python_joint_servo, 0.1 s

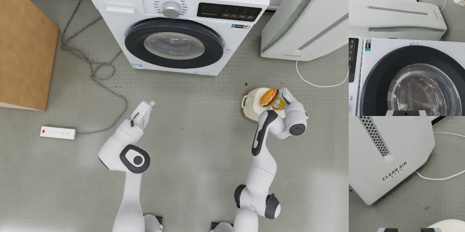R joints 2 72 -44 -41 55 152 55, 891 -506 287, 73 -24 -64, -55 -77 -33, 18. L joints 9 4 -7 -96 -76 149 -141, 715 240 627, 83 -49 -26, -23 13 -97, 0. Camera 595 139 1452, 10 1 -99, 10 -100 0
right.servo_j([0.035, 1.264, -0.762, -0.710, 0.954, 2.652, 0.956])
right.gripper.move(0.018)
left.servo_j([0.157, 0.067, -0.127, -1.674, -1.329, 2.594, -2.464])
left.gripper.move(0.000)

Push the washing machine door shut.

right.servo_j([0.015, 1.285, -0.767, -0.707, 0.962, 2.666, 1.001])
right.gripper.move(0.004)
